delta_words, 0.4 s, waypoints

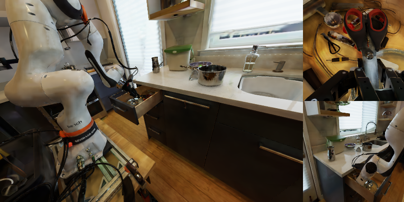R -175 416 811, 61 79 5, 10 -1 -100, 22. Camera 315, -7 51 86, 99 13 0

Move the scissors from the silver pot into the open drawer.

R right 17 down 6 away 1 cw 2 tipright 1 close 22
